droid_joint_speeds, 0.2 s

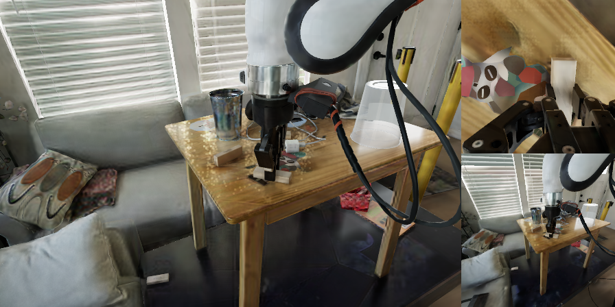R joints 0 1 29 -125 -1 126 4, 463 263 16, 0 0 -100, -46 89 0, 23. Camera 147 599 310, 71 -52 -48, -62 -78 -7

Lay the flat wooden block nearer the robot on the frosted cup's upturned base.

[-0.01, -0.10, -0.01, 0.05, 0.06, -0.13, -0.06, 1.00]
